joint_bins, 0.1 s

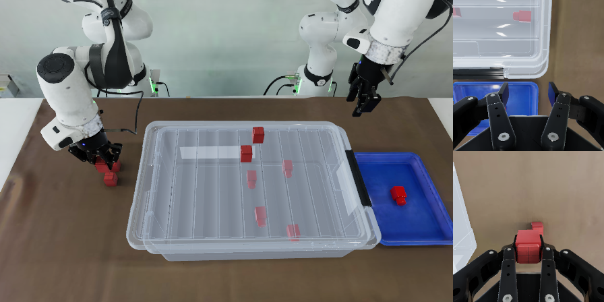R joints 5 5 -1 -113 -3 119 8, 576 -365 163, 0 -3 -100, -3 -100 3, 31. L joints -5 -15 -7 -115 -2 102 83, 482 335 304, 0 0 -100, -100 0 0, 56. Camera 1062 -44 886, -59 4 -80, 2 100 3

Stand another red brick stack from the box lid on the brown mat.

127 132 127 125 128 134 126 0 128 128 128 128 128 128 128 164
